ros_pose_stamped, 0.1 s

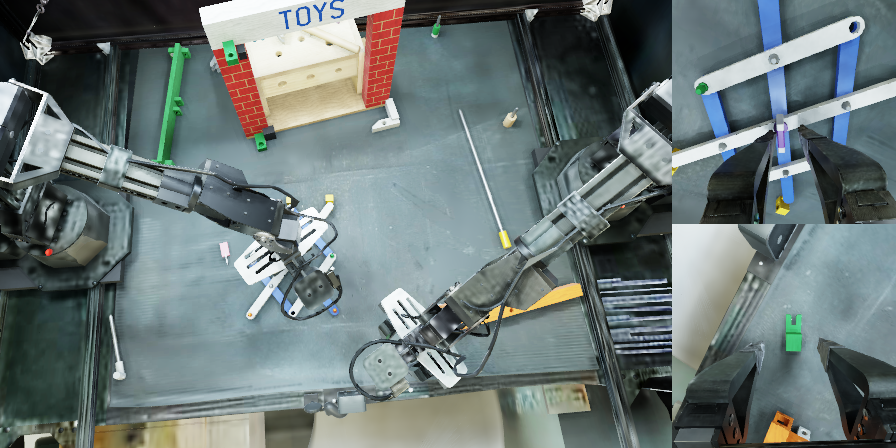R -255 -80 36, -20 33 -92, 85 53 0, 46. L -78 91 32, 0 0 -100, -54 84 0, 17. Camera -290 14 818, 32 -2 -95, -8 -100 -1
right_pose: {position: {x: -0.2550, y: -0.0797, z: 0.0359}, orientation: {x: -0.478, y: -0.857, z: -0.095, w: 0.171}}
right_gripper: {position: 0.0462}
left_pose: {position: {x: -0.0776, y: 0.0909, z: 0.0324}, orientation: {x: 0.283, y: -0.959, z: 0.003, w: 0.000}}
left_gripper: {position: 0.0171}

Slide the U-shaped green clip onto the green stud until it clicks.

right_pose: {position: {x: -0.2495, y: -0.0797, z: 0.0238}, orientation: {x: -0.479, y: -0.857, z: -0.094, w: 0.168}}
right_gripper: {position: 0.0449}
left_pose: {position: {x: -0.0776, y: 0.0909, z: 0.0323}, orientation: {x: 0.283, y: -0.959, z: 0.002, w: 0.000}}
left_gripper: {position: 0.0179}
